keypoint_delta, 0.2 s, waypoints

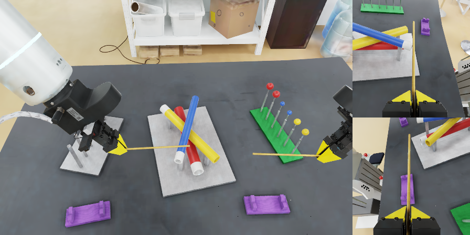R 305 444 278, -52 83 -22, 3 27 96, 3. L -127 443 299, 51 85 -11, 6 -16 -98, 4. Camera 592, -1 75 66, 100 1 0

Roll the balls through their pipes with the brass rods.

R490499491503501498502499489 L466499477501500506500499497
